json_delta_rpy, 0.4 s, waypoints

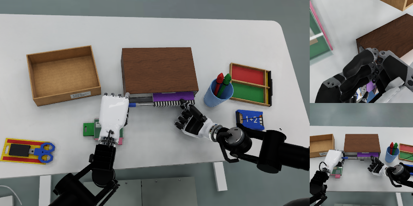R 461 -40 64, 94 35 0, 0 0 -100, 13, tips -44 126 182, -48 163 202, -49 123 148, -68 130 138, -87 137 128. L 442 136 66, 46 -54 -70, 84 0 55, 11, tips 36 117 189, 39 166 199, 43 125 148, 65 130 140, 85 134 133. Camera 136 203 911, 34 -17 -92, -4 -99 17

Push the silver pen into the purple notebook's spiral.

{"right": {"position": {"x": 0.2, "y": -0.4, "z": 0.0}, "rotation": {"roll": 0.0, "pitch": 0.6, "yaw": 0.3}, "grip": 0.00, "thumb": {"thumb_x": 0.0, "thumb_y": -0.1, "thumb_z": 0.1}}, "left": {"position": {"x": 2.6, "y": -29.4, "z": 0.2}, "rotation": {"roll": -0.3, "pitch": 1.3, "yaw": -0.2}, "grip": 0.00, "thumb": {"thumb_x": 0.0, "thumb_y": -0.2, "thumb_z": 0.0}, "index": {"index_x": 0.0, "index_y": 0.1, "index_z": 0.0}}}
